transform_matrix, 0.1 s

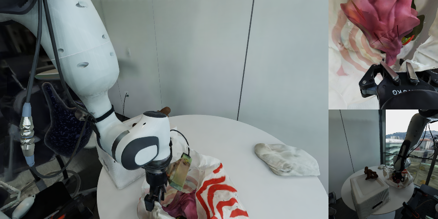R 407 -70 56, -13 -6 -99, -90 -42 14, 60. Camera 194 -377 605, 61 67 -43, 71 -70 -8
matrix: 0.425 -0.896 -0.132 0.407 -0.905 -0.421 -0.058 -0.070 -0.004 0.144 -0.990 0.056; gripper: 0.060

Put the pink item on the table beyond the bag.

matrix: 0.429 -0.894 -0.127 0.408 -0.903 -0.425 -0.064 -0.075 0.003 0.142 -0.990 0.038
